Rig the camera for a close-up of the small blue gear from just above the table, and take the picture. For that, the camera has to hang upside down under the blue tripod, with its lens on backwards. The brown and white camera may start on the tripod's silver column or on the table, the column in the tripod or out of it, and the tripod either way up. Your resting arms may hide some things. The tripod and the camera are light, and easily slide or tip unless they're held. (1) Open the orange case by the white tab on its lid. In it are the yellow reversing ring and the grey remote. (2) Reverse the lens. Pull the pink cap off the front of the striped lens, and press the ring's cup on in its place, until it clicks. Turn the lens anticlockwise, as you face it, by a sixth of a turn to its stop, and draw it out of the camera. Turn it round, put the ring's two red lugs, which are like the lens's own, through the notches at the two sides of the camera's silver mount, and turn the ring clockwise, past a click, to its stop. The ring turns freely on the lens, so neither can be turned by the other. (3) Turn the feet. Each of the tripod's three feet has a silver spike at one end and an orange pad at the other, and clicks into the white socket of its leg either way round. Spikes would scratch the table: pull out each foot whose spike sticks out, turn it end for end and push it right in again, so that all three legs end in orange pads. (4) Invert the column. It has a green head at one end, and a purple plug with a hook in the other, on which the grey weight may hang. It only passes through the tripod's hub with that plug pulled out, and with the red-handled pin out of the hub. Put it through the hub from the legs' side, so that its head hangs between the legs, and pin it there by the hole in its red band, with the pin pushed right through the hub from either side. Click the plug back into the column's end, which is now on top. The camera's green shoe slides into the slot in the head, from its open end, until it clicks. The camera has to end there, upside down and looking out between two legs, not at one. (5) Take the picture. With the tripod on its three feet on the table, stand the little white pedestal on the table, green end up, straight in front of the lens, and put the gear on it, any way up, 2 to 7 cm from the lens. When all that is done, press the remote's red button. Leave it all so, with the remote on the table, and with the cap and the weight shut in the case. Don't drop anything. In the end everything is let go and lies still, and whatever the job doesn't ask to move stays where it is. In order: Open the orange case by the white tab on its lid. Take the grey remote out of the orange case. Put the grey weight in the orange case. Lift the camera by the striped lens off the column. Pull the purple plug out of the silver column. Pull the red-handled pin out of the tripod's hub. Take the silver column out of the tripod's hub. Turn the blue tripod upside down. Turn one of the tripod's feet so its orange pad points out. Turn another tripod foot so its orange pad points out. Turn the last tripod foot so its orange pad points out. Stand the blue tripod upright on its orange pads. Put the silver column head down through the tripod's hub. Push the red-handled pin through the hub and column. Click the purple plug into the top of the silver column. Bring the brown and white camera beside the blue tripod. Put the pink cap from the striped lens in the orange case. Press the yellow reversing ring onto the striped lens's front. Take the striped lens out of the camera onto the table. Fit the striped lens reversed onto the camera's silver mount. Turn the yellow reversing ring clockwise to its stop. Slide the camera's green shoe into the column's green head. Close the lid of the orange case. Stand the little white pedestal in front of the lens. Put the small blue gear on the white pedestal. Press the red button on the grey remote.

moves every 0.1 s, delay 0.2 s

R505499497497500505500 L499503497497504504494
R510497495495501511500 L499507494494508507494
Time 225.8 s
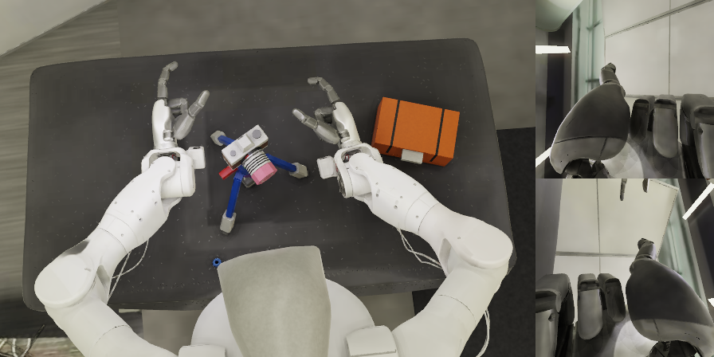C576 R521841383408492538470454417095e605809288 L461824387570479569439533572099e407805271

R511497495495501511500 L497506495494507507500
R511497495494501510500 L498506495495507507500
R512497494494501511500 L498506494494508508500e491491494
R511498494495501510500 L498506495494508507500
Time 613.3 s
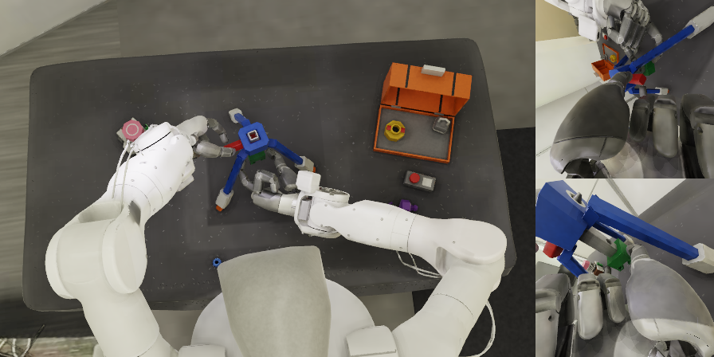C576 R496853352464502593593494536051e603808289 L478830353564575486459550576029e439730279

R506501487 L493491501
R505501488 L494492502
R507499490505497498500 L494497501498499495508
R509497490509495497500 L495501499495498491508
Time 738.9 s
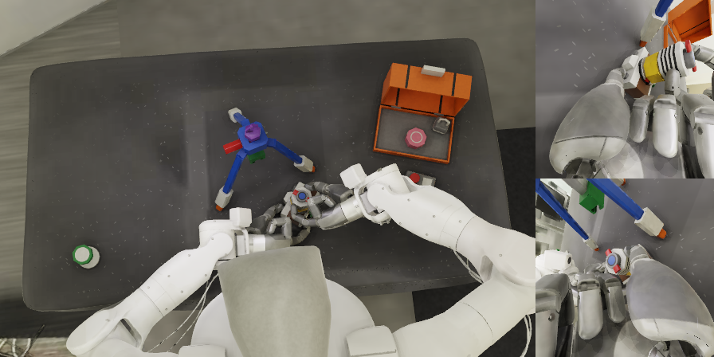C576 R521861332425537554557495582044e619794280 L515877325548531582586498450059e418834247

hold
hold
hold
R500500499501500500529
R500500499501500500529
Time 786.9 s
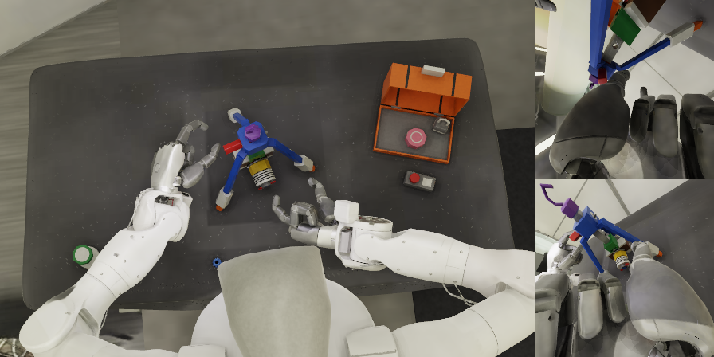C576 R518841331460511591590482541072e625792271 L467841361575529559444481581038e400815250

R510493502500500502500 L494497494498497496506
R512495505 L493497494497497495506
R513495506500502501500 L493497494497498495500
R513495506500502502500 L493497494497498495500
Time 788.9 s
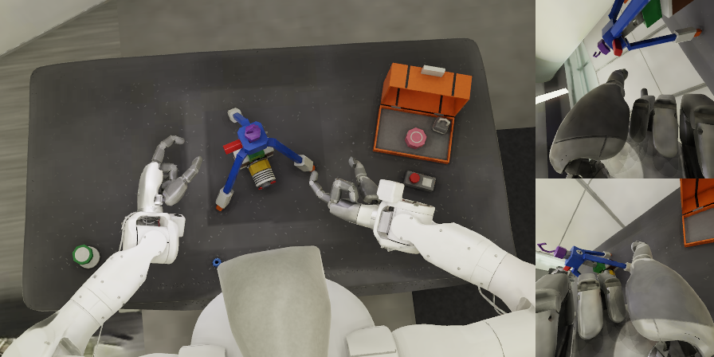C576 R540836344471511595595490530072e631785261 L457835350574517565432514572048e394810237

R511500510499503500500 L495498495498499497500
R511500510499503500500 L495498495497499497500
R510500509499503501500 L495498496497498496500e500501492
R510501508 L495498496498498496500e500502491
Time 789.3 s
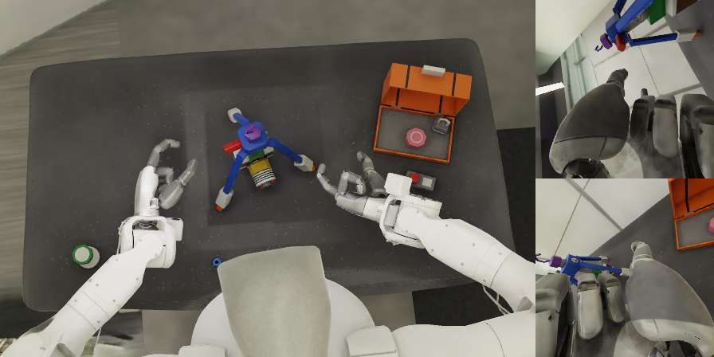C576 R544837348475512596596491526072e631784261 L455834348573515566432520571048e393808234

R510501509499502500500 L496499495498499496500
R511500509499503500500 L495498495498498496500
R511500509499503500500 L495498495497498497500
R511500510499503500500 L495497495497498497500
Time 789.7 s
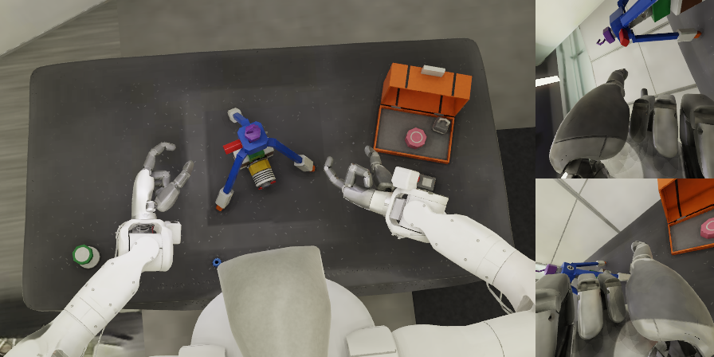C576 R548837352478514597597492523072e631784260 L453833346572513568431526568048e392808232

R510500510499503501500 L495497495498498496500
R510501509 L495498495498498496500
R509501508500502500500 L495498495498499497500
R510500509499503500500 L495498496498499497506
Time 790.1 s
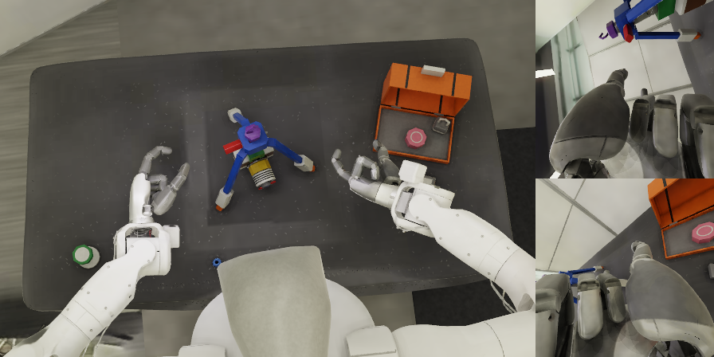C576 R553837356482515597598493520072e631784261 L451831344571511570431532565048e391805229

R511500509499503501500 L495498495497498496506e499499492
R510500509499503501500 L495497495497498496500e500499492
R510501509 L496499495497498496500
R510501509499502500500 L496498495498498496500
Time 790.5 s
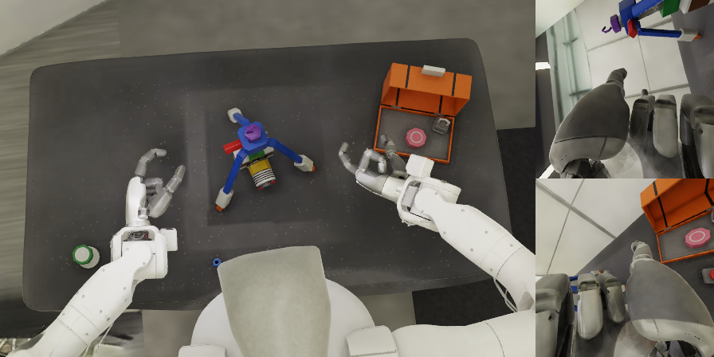C576 R557838359486516598599494515072e631784261 L449830342570509571432538562053e390804227

R510500510499503500500 L495498495498498496500
R510500510499503500500 L495498495497499496500
R509500508 L495498495498499497500
R510501508499502501500e500506499 L495498495498498497500
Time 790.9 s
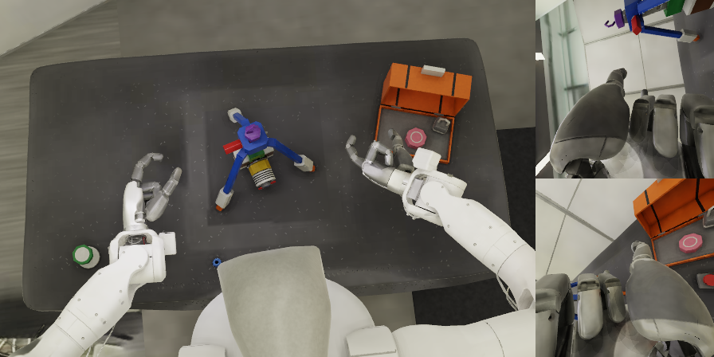C576 R562838363489518598599495512072e631784261 L447829340568508572433545559053e390802225

R510501509499503501500e499506499 L495498495497498496500
R510504508498503500500 L495497496498498496500
R510501509499503500500 L495497495498499497500
R511500509499503500500 L495498495498499497500
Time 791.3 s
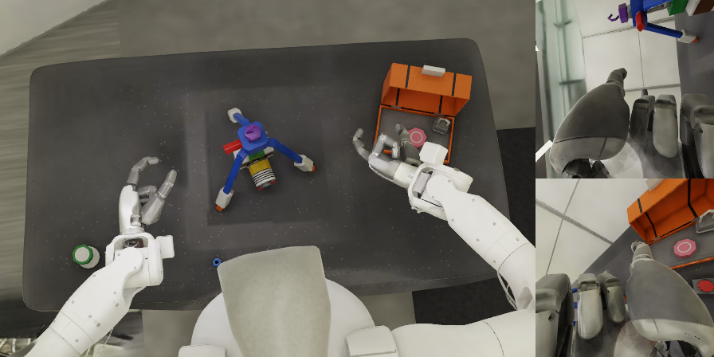C576 R566839367493519598600495508072e631786262 L445828338567506574434550556053e389798223

R511500509499502501500 L496498495498498496500e499495495
R510500510499502501500 L496498495497498496500
R509501509499503500500 L496499495497498496500
R509501508 L495498496498498497507
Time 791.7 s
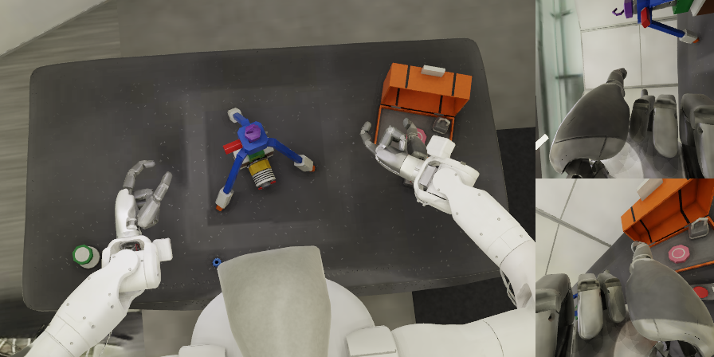C576 R571839371496520598600496505072e630786263 L443826336565505575436556552053e388795222

R510500509499502501500 L495498496498499497507
R510500510499503501500 L495498495498499496500
R510500510499503500500 L496498495498498496500
R510500509499503500500 L496499495497498496500
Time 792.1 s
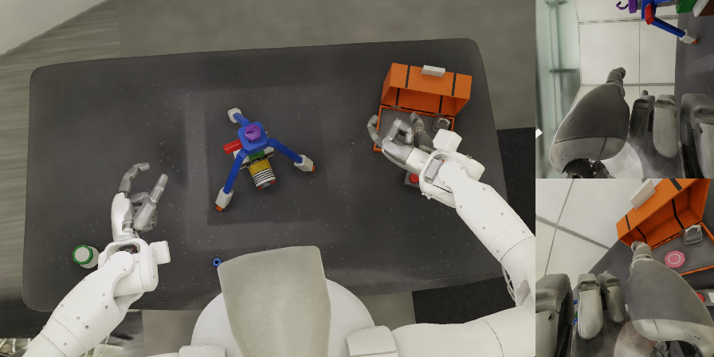C576 R575839375500522598600497501072e630787264 L441825334564503577438561549059e387790221

R510500509 L496499495497498496500
R510501509499502501500e498508501 L496499495498499497500
R509500509499503501500e498509501 L496499495498499497500
R509504507499503500500 L497500496498499497500
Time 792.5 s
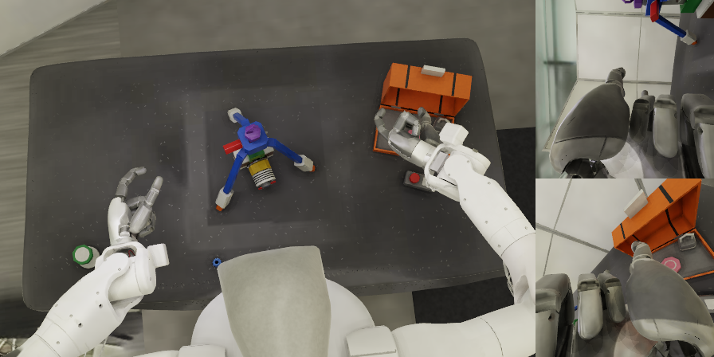C576 R580839379503523597600498497072e629788265 L439824333562502579440566545059e386782222

R510502508499502500500 L498501496498499497500
R510501509499502501500 L497501496498499496500
R510501509499503501500 L497500497498499496500
R510502509499503500500 L497499497499498496500
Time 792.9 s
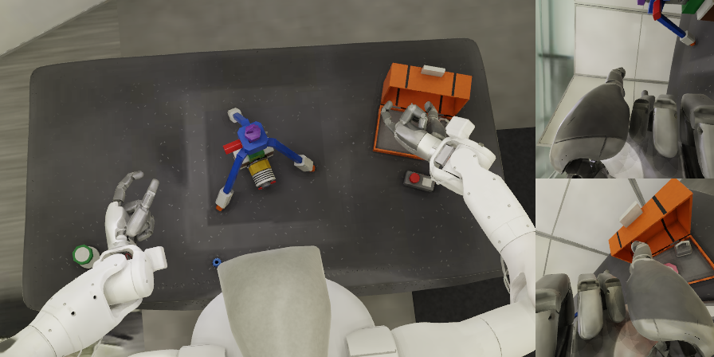C576 R584839382507524597600498494072e628791266 L438825331560501580443571542059e385772227

R510503509498503500500 L496499497499498496500e500496497
R510501509 L496500497498499496500
R509503507499502501500 L497499498499499496500
R509501508499503501500 L497500497499498496500
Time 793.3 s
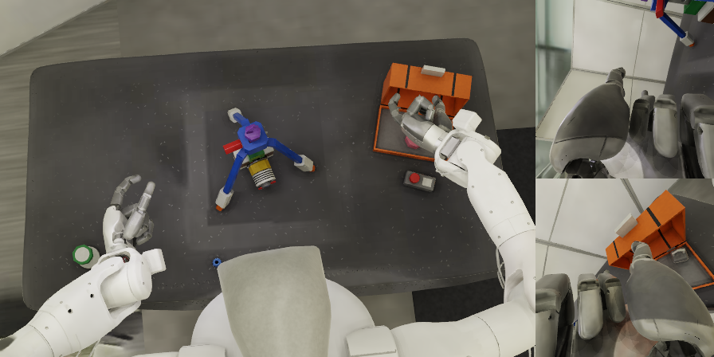C576 R589840386510526596599498490072e627795267 L436825329558500581447575539059e385768228

R510502508499503501500 L498502497498498496500
R510502509499502500500 L498502498499498496500e500504494
R510501509499502500500 L497502498499498496500e500505493
R510500509499503501500 L497501498499499496500
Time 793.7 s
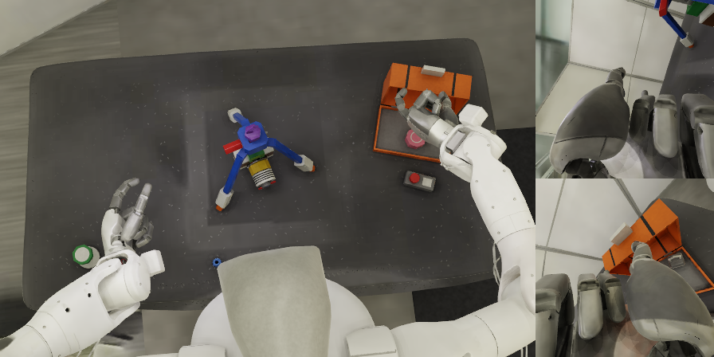C576 R593841390514527595599499486072e625797268 L435826328556498583450579536059e386766227

R510500509499503501500 L497502497499499495500
R509502509499502500500 L497502497499498495500
R509500509499502500500e493512504 L498502498498498496500
R504500505e494513501 L496505496497497493500e500501495
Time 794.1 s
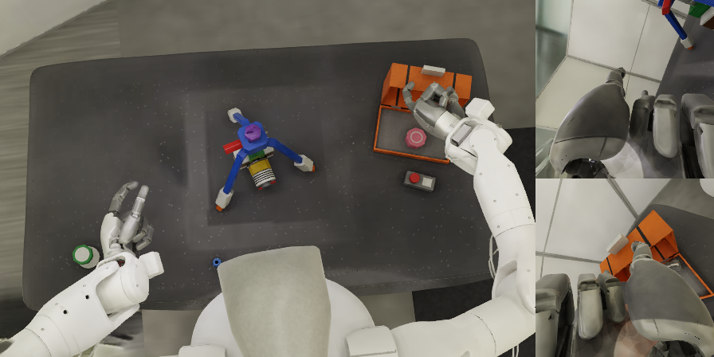C576 R597841394517529594598499482072e624800270 L434826327553496584455583533059e386766226

R500503500 L493508493496496489500e500499494
L493505494497496489500
L493506494497495489500
Re496510498 L492507493497495488500
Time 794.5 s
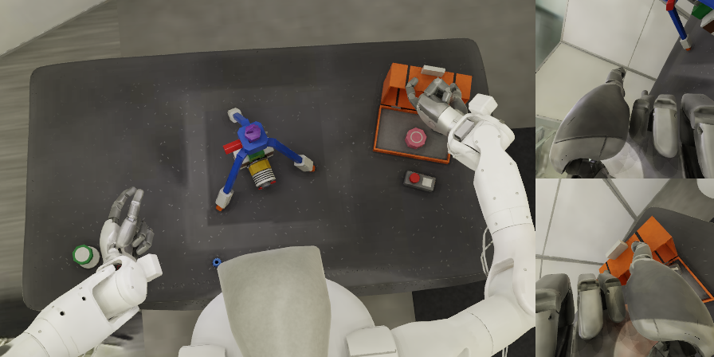C576 R599841395518529594598499481072e622803271 L432829325548493587465590527059e386765225

Re495512498 L493506494497496490500
R499502499 L493506494496496490500
L493508492496495488500
L493507493497495490500e501500494
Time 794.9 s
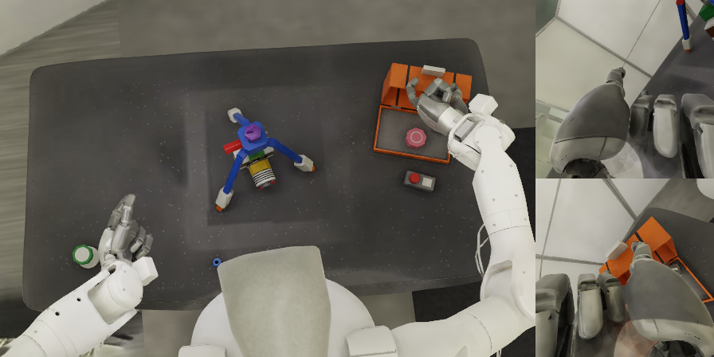C576 R599841395518529594598499481072e621806270 L428832322540490591478596520059e386763224

Re496510499 L493507494497496489500e501500493
Re495512498 L493506494497495487500
R498502500 L493506494496496490500
L493506493496496490500
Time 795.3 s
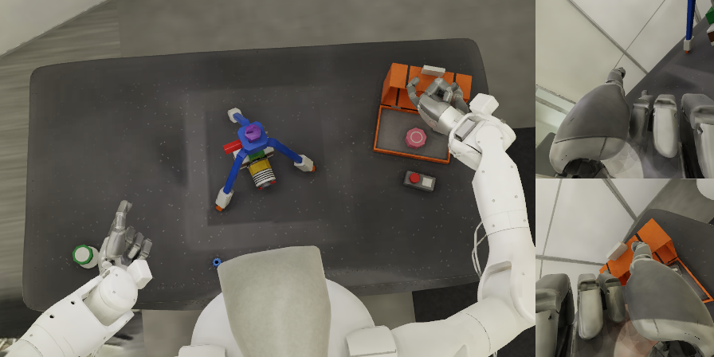C576 R599841395518529594598499481072e620807270 L425835319531489594494599514059e387761223

L492507492496495488500
L494506494497496489500
Re495510499 L493506494497496489500
Re494512499 L492508493496495488500e501499494
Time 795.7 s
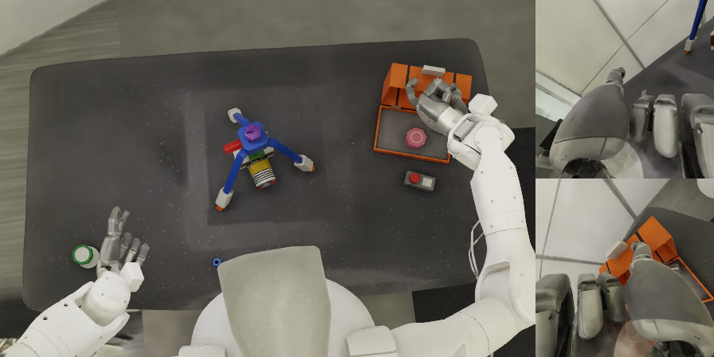C576 R598841395518529594598499481072e619809270 L423838316524489597509599509059e387759222

R499503499 L493507494497495490500e501500493
L494505495497495490500
L492507493496495488500
L493506494497496489500
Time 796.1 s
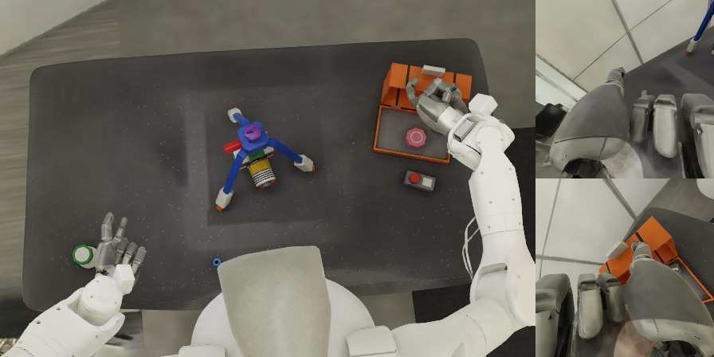C576 R599841395518529594598499481072e618812270 L420841313515492599525597504059e388758221

Re495507499 L493506493497496489500
Re495509499 L492507492496495488500
L493506494497496490500
L493506494497496490500
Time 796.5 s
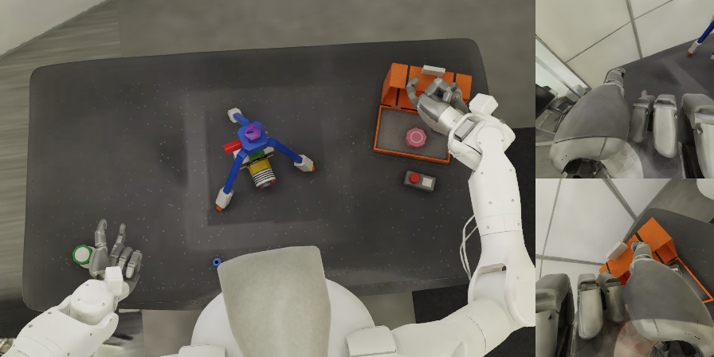C576 R599841395518529594598499481072e617813270 L416844310507495600541591501059e388756220

L492507493496495488500
L493506494497495489500
L493506494497495490500e500501494
L492507493496495488500e501501493
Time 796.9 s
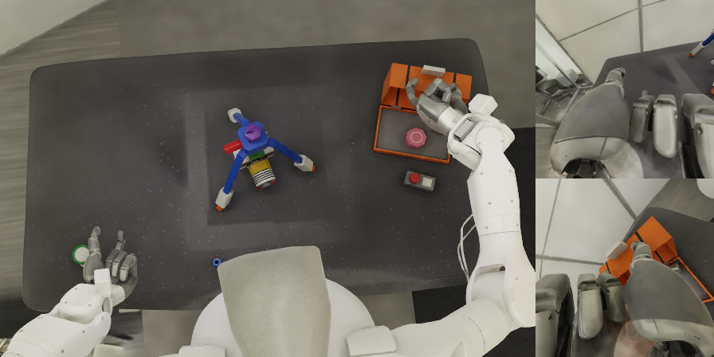C576 R599841395518529594598499481072e617814270 L413847307499500600555583501059e389755219

L493505495497496489500
Re496506500 L493506494497496490500
Re496506500 L492508492496495488500
L493507493497496489500
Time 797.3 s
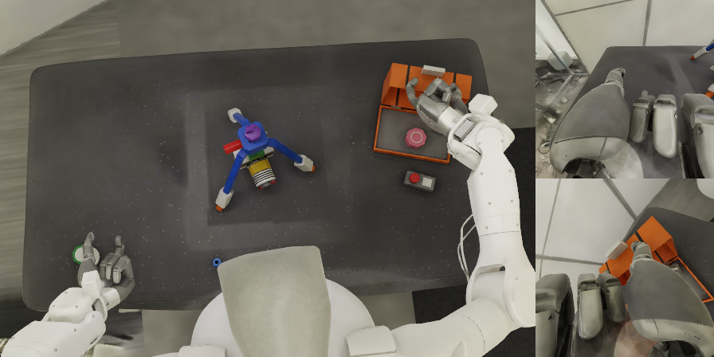C576 R599841395518529594598499481072e616814270 L410850304493506600568573501059e389755218

L493506494497496490500
L492507493496495488500
L493506494497496489500
L493506494497496490500
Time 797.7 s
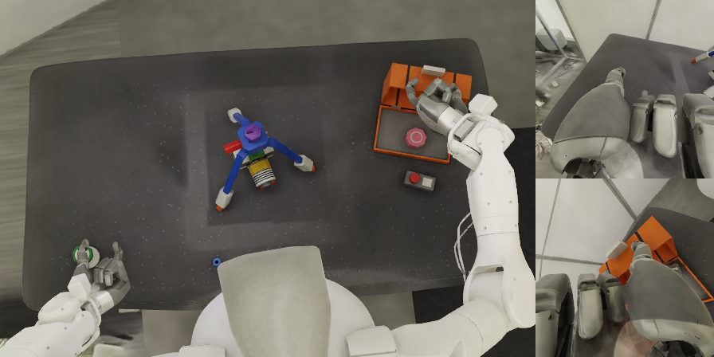C576 R599841395518529594598499481072e616815270 L407853301488513598580560502059e389755217

L492508493496495488500
L493507494496495489500e500504494
L494506493497495489500e500505493
L493506494497495488500
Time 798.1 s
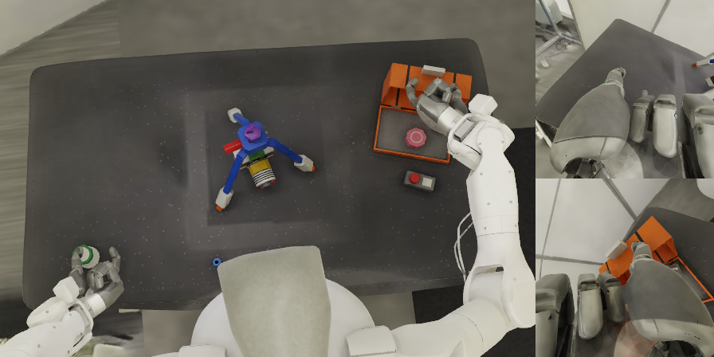C576 R599841395518529594598499481072e616815270 L404856298483521596588547505059e389755217

L493506494497496490500
L494505495497496491500
L494506495497496490500
L494506495497497491500
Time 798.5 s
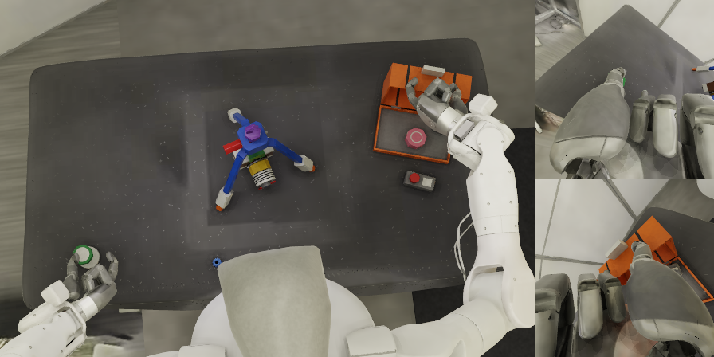C576 R599841395518529594598499481072e616815270 L401859296481528594594533510059e389757215

L495505495498497493500e500506494
L496504496498497493500e500506492
L497502498499498493500
L496503497499498494500
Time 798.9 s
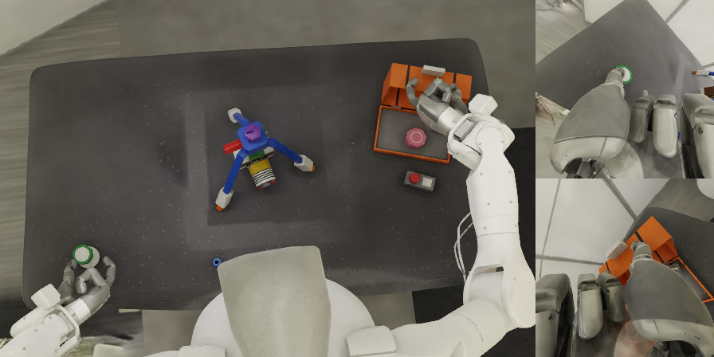C576 R599841395518529594598499481072e616815270 L399861294480534592597522513059e388759214

L496502498498498495500
L497501499499498495500
L497502498499498496500
L498499501500499497500
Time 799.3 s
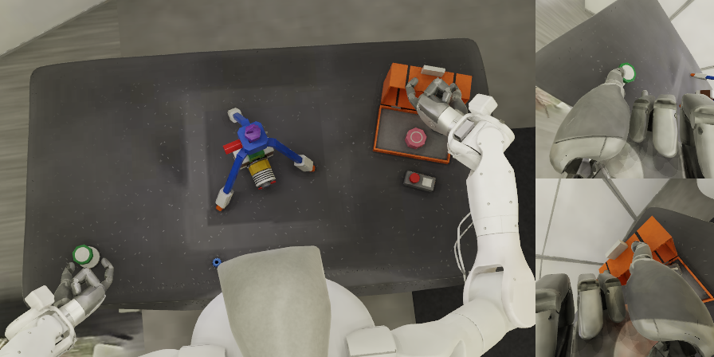C576 R599841395518529594598499481072e616815270 L397863292480538590598514516059e389761211

L498501499499498497500
L498501499500498497500
L498502498499499497500
L497500500499499497500
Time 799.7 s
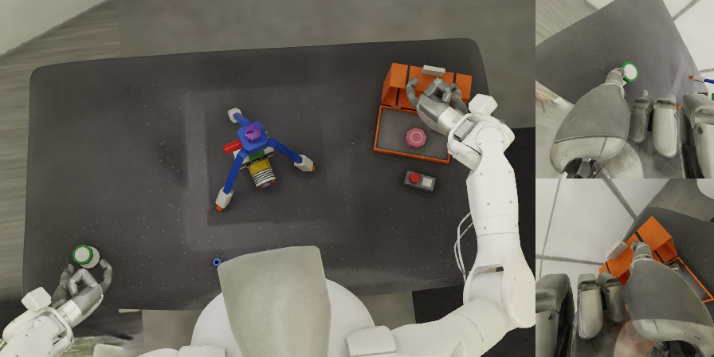C576 R599841395518529594598499481072e616815270 L397864291480540589598510518059e389764208

L497501499499498496500
L497502499500498496500
L498501499500499497500
L498500499499499497500
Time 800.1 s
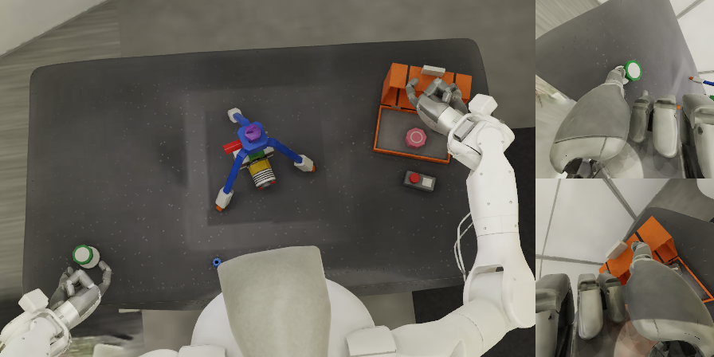C576 R599841395518529594598499481072e616815270 L396865290480542588598505520059e389766205

L497501498499499497500
L497502498499498497500
hold
hold
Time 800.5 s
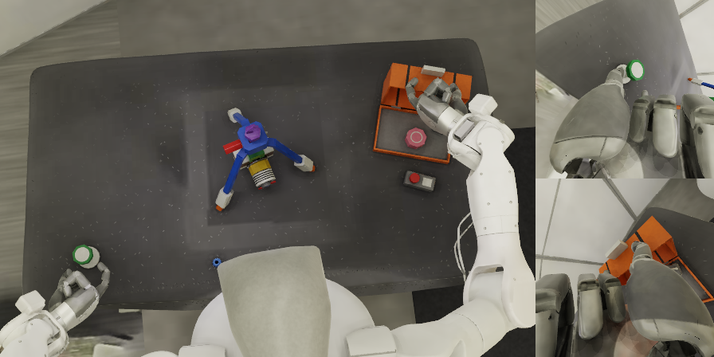C576 R599841395518529594598499481072e616815270 L395865290480544587598501521059e390768203

Le501504496
Le501504496
hold
hold
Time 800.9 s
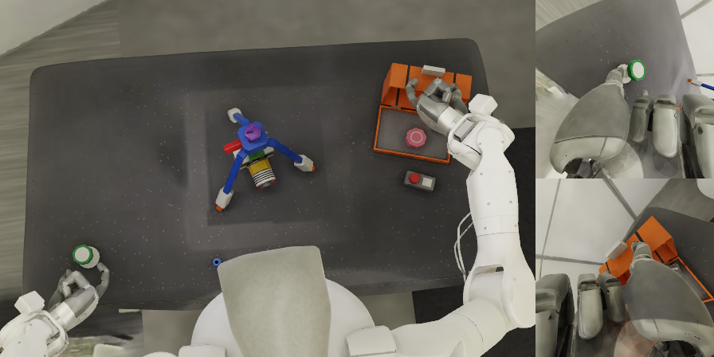C576 R599841395518529594598499481072e616815270 L395865290480545587598501522059e390769202

hold
R501501504500500500495
R501502507500500500495
R500502508
R500502507
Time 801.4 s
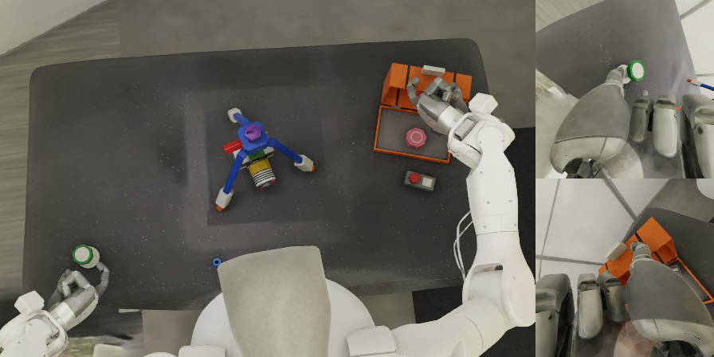C576 R599842396518529594598499481067e615815271 L395865290480545587598501522059e390769202

R500502506
R500502506
R500502506
R500501505
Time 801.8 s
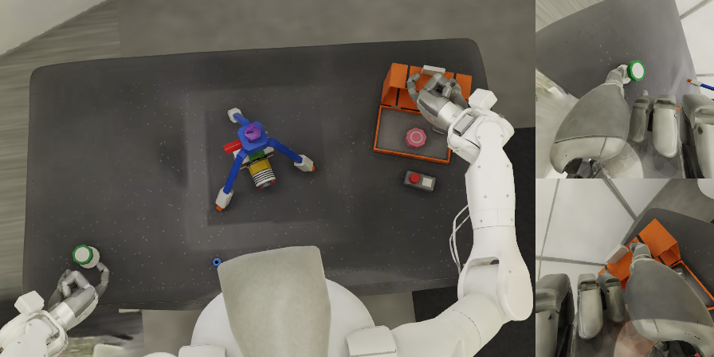C576 R599843399518529594598499481067e613815274 L395865290480545587598501522059e390769202

R500501504
R500501504
R500500503
R500500502
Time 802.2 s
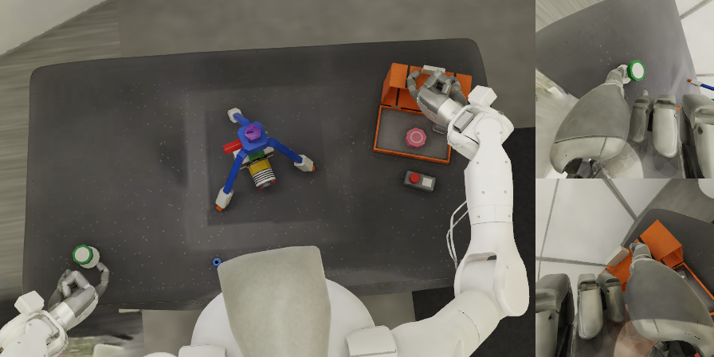C576 R599843401518529594598499481067e611815276 L395865290480545587598501522059e390769202

R500501503
R500501504
R500501503
R500501503
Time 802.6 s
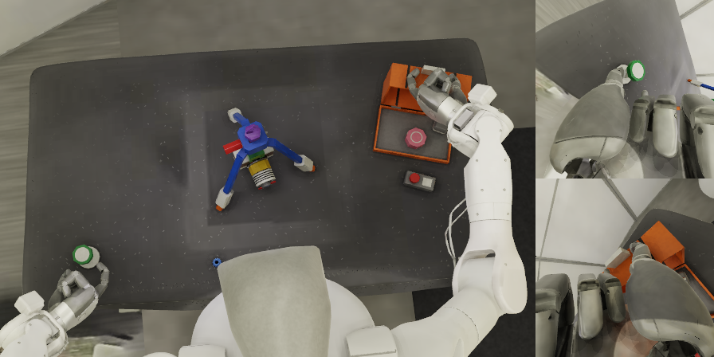C576 R600844402518529594598499481067e610815277 L395865290480545587598501522059e390769202

R500501504
R500500504
R500500503e502494504
R500501503e502494504
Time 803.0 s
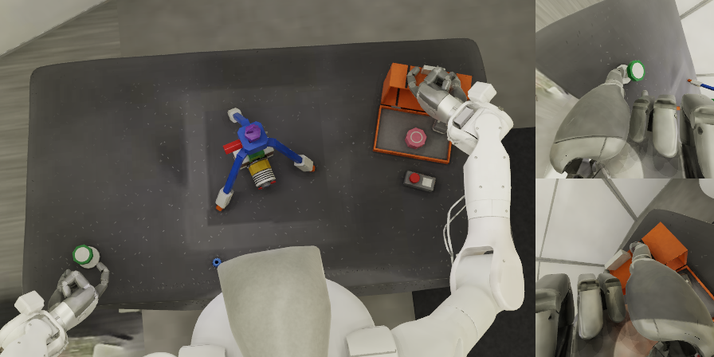C576 R600844403518529594598499481067e610815278 L395865290480545587598501522059e390769202

R502500503
R500500501500500500495
R500500500500499501495
R500500500500500501495
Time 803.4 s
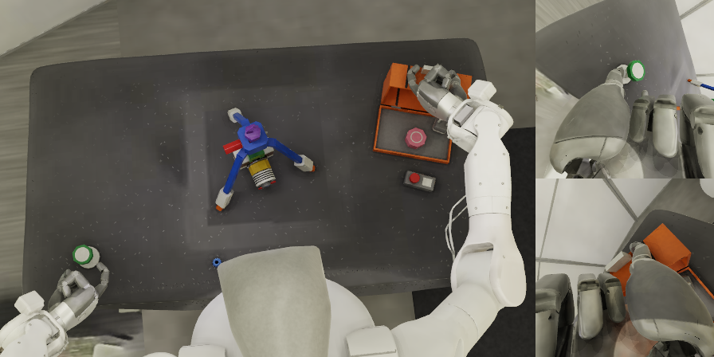C576 R600844404518529594598499481064e610814279 L395865290480545587598501522059e390769202

R500499500501500500495
R500500500500500500495
R500501500500500500495
R500500500500500500495
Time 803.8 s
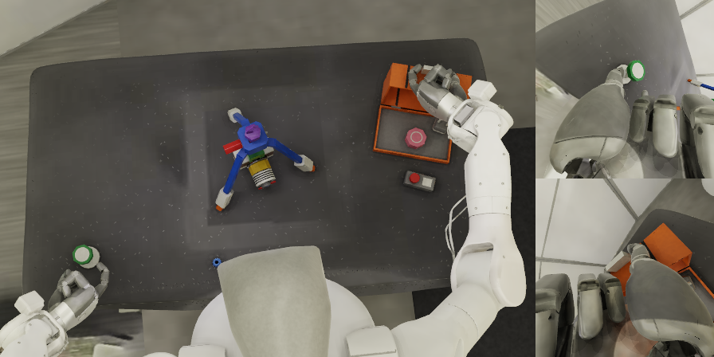C576 R600844404518529594598500481055e610814279 L395865290480545587598501522059e390769202

R500500500500500500495
R501500500500500500495
R501500500500500500495
R501500500500500500495
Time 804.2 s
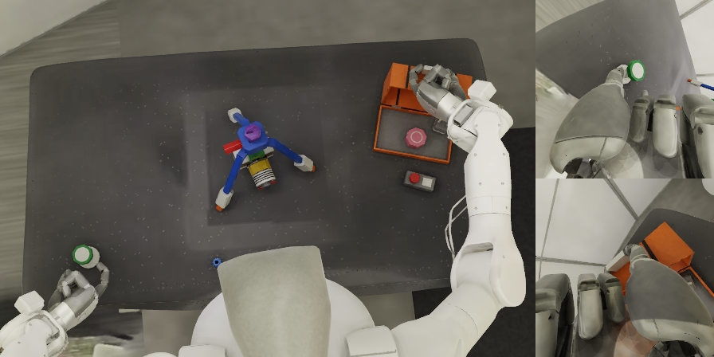C576 R600844404517529594598500482049e610814279 L395865290480545587598501522059e390769202

R501500500500500499495
R501500500500500499507
hold
hold
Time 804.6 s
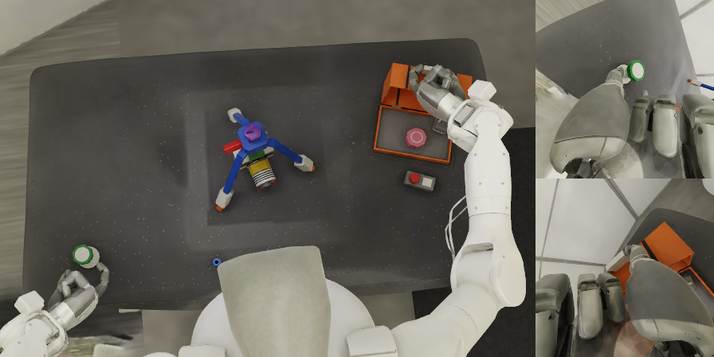C576 R600844404517529594598500482049e610814279 L395865290480545587598501522059e390769202

hold
R500498494501500500500 L499502505
R498497489502500500500 L497505510500499499500
R498497487503500500500 L497505512500498499500
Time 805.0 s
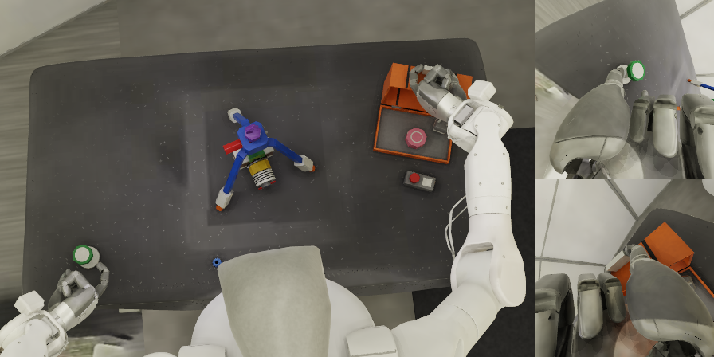C576 R599844403517528594598499482049e611814278 L394865290480545587598501522059e390770203

R498497486 L497505512501498500500
R498498488502500500500 L498505511501498500500e498510503
R498499488503501500500 L499503509e500510499
R497499487 L498501509
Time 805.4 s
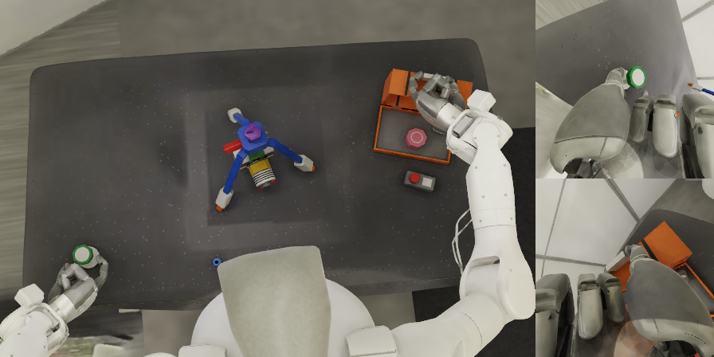C576 R599843398518525595598499482049e615814272 L393868295478545587597500525059e388772206

R497499486502500500500 L498502507
R497500485503499500500 L499502506
R497500487 L499502506
R497501488502500500500 L499501504
